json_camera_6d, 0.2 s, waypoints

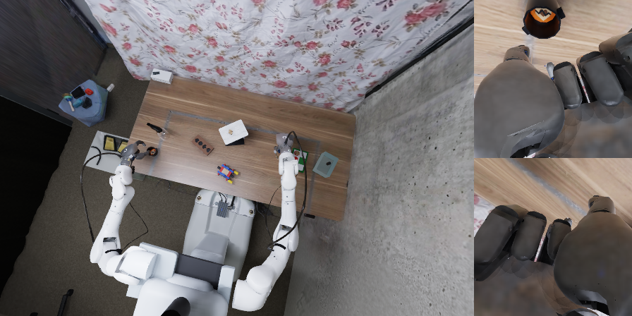R 237 -87 1193, 3 16 99, -31 94 -14, 38, tips -29 -146 235, -26 -192 234, 0 -139 141, 17 -145 132, 34 -150 121. L -550 -56 1226, 28 0 96, -64 -75 19, 36, tips -43 146 235, -42 192 234, -8 139 139, 10 147 132, 30 150 125. Camera 1305, 0 -20 -98
{"right": {"position": [0.237, -0.087, 1.193], "rotation": [0.951, 0.299, -0.072, -0.307, 0.942, -0.140], "gripper": 0.038, "thumb": [-0.029, -0.146, 0.235], "index": [-0.026, -0.192, 0.234], "middle": [0.000, -0.139, 0.141], "ring": [0.017, -0.145, 0.132], "little": [0.034, -0.150, 0.121]}, "left": {"position": [-0.550, -0.056, 1.226], "rotation": [-0.717, 0.663, 0.215, -0.636, -0.749, 0.187], "gripper": 0.036, "thumb": [-0.043, 0.146, 0.235], "index": [-0.042, 0.192, 0.234], "middle": [-0.008, 0.139, 0.139], "ring": [0.010, 0.147, 0.132], "little": [0.030, 0.150, 0.125]}}

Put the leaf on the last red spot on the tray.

{"right": {"position": [0.203, -0.099, 1.177], "rotation": [0.974, 0.222, -0.047, -0.226, 0.964, -0.139], "gripper": 0.040, "thumb": [-0.029, -0.146, 0.235], "index": [-0.026, -0.192, 0.234], "middle": [0.000, -0.139, 0.141], "ring": [0.017, -0.145, 0.132], "little": [0.034, -0.150, 0.121]}, "left": {"position": [-0.550, -0.056, 1.226], "rotation": [-0.717, 0.663, 0.214, -0.636, -0.748, 0.188], "gripper": 0.039, "thumb": [-0.043, 0.146, 0.235], "index": [-0.042, 0.191, 0.234], "middle": [-0.008, 0.139, 0.139], "ring": [0.010, 0.147, 0.132], "little": [0.030, 0.150, 0.125]}}
